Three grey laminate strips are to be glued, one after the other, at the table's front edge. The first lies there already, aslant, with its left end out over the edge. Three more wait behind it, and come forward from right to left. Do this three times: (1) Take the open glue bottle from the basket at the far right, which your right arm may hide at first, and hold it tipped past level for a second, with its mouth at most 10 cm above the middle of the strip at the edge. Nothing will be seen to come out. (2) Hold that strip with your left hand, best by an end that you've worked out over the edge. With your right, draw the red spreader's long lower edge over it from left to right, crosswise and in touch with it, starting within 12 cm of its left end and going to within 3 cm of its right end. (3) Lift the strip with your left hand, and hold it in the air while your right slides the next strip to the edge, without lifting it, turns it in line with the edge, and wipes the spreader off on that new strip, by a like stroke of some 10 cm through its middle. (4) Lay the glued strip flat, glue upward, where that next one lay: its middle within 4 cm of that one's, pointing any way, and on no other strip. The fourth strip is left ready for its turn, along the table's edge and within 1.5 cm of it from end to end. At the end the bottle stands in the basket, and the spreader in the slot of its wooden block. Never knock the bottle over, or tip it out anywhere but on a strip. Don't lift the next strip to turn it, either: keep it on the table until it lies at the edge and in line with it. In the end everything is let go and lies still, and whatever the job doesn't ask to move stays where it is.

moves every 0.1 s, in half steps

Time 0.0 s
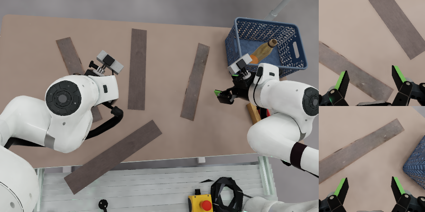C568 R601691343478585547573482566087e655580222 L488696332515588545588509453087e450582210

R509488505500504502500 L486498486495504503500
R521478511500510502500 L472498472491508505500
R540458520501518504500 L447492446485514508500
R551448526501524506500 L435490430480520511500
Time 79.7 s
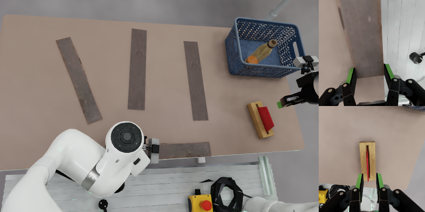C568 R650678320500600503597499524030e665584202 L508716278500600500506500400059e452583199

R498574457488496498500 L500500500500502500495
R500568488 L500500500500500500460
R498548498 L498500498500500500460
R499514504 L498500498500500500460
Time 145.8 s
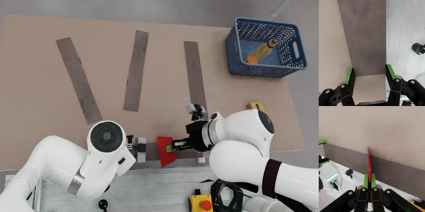C568 R551705282449586491585552513005e650581223 L498717278500600500508500400064e451585192

R546504501500502488495
R546504501501502490495
R546504501501502490495
R547504499499502490495
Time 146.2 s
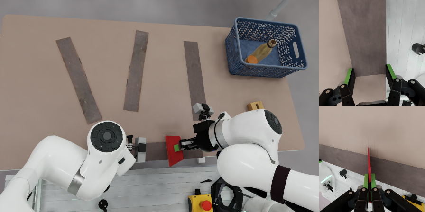C568 R558705283454588493588547512005e654581219 L498717278500600500508500400064e451585192

R545504498500502488495
R544504500499502490495
R544504500501502490495
R547504499499502490495
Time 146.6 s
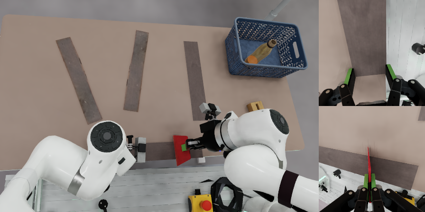C568 R565704284459591494590542511005e657581215 L498717278500600500508500400064e451585192

R547504499500502488495
R547504499500502488495
R546504501501502490495
R547504499501502490495
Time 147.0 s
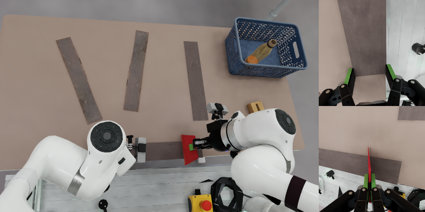C568 R572704284464593495593536510005e659582210 L498717278500600500508500400064e451585192

R547504499499502490495
R547504499500502488495
R546502501500502488495
R546502501502504488495
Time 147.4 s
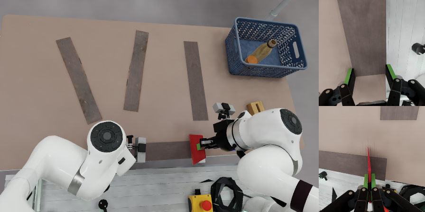C568 R580704285470595496595530509005e660583206 L498717278500600500508500400064e451585192

R545502498501504490495
R545502498501502490495
R540502500499502490495
R536502499499502492495
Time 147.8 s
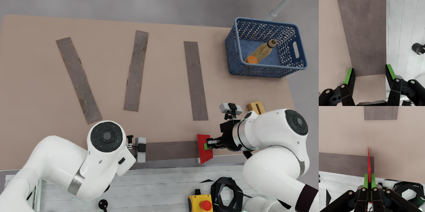C568 R586704285475597497596525508004e662584201 L498717278500600500508500400064e451585192

R522502499
R514504498
R510504497
R510504497
R510504497
R510504497
R508504497
R508504497
R508504497
R508504497
R508504497
R508504497
R508504497
R514486498 L500498500
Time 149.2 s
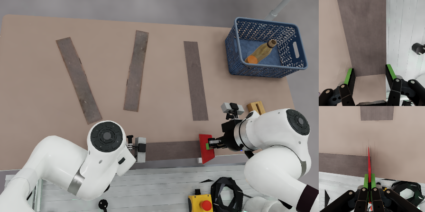C568 R588704285476597497597524508004e662584200 L498717278500600500508500400064e451585192

R518468499
R533438511501498494496
R540420520501496492496 L500496500
R575432537502494488496 L500496500
